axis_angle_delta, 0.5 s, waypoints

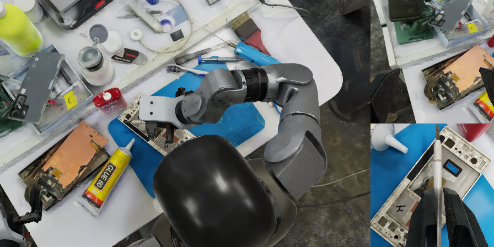R 223 -13 46, 31 47 -83, 83 -56 -1, 7. L 233 285 174, 76 -28 -59, -34 -94 2, 82. Camera 36 41 1007, 15 -10 -98, -55 -83 0

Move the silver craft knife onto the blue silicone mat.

right position: 0.2 0.2 0.5; rotation: 0.69 -0.71 -0.13 0.9; gripper: 0.0
left position: 0.0 0.0 0.0
